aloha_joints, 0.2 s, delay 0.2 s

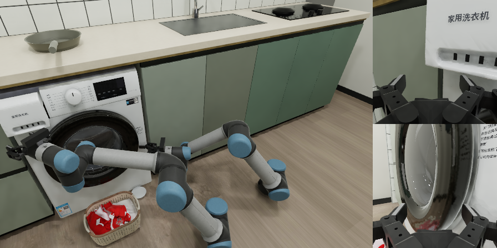R joints -135 -50 88 -217 -82 0, 468 451 374, 61 79 0, 79 -61 0, 85. L joints -127 -60 51 -169 -117 2, 476 930 691, 89 45 -5, 45 -89 -1, 85. Camera -492 804 1295, 65 -47 -59, -59 -81 0
[-2.214, -1.039, 0.897, -2.950, -2.038, 0.037, 1.00, -2.360, -0.880, 1.532, -3.792, -1.439, -0.001, 1.00]

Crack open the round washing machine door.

[-2.171, -1.067, 0.939, -2.975, -2.080, 0.040, 1.00, -2.350, -0.865, 1.498, -3.772, -1.450, -0.001, 1.00]
